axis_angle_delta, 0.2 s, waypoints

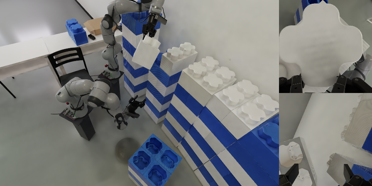R 525 -29 818, 39 44 81, 71 41 -57, 88. L 435 171 1247, 3 -62 -79, -38 -74 56, 54. Camera 830 -780 1866, -26 58 -77, 89 46 5

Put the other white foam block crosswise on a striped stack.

right position: -0.3 0.2 0.3; rotation: -0.13 -0.91 -0.40 1.9; gripper: 8.8
left position: -4.5 10.6 1.0; rotation: 0.57 -0.44 -0.70 21.3; gripper: 1.5
